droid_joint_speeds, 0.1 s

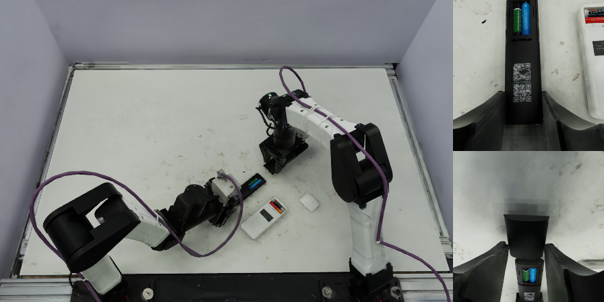R joints 25 125 97 -64 6 77, 355 -117 28, 3 -10 -99, -78 -62 4, 38. L joints -51 95 22 47 1 0, 238 18 19, 56 -69 -45, -78 -63 -1, 40. Camera -153 26 947, 51 0 -86, -1 -100 0

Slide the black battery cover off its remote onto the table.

[-0.09, 0.03, 0.03, 0.05, -0.05, -0.10, 0.69, 0.00, 0.00, 0.00, 0.00, 0.00, 0.00, 0.78]
